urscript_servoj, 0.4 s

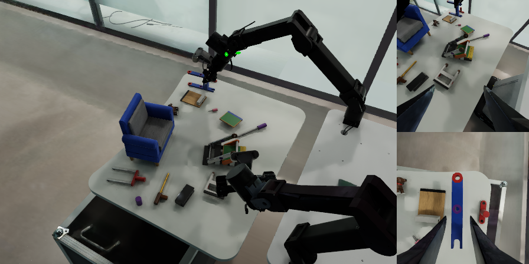R joints -1 140 110 -30 -3 -3, 585 -276 62, 48 5 -88, 11 -99 0, 45. L joints -10 61 20 -9 33 34, 237 166 131, 43 -63 -65, -83 -56 0, 93. Camera 58 757 1024, 32 -58 -75, -88 -48 0
servoj([-0.0088, 2.4454, 1.9195, -0.5149, -0.0560, -0.0552]) # right
rq_move(132) # right
servoj([-0.1687, 1.0584, 0.3533, -0.1592, 0.5775, 0.5893]) # left
rq_move(2) # left

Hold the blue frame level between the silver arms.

servoj([-0.0094, 2.4425, 1.9148, -0.4987, -0.0516, -0.0556]) # right
rq_move(255) # right
rq_move(0) # left
